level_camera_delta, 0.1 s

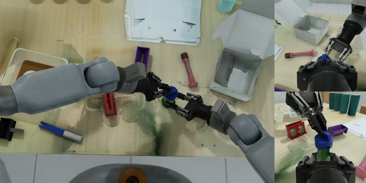R 115 1204 382, -71 50 49, 57 0 82, 34. L 113 1135 385, 72 69 8, 11 0 -99, 11. Camera 1251, 0 95 32, 100 0 0

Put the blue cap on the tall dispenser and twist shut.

R501500500500500500514 L500501500500500500514
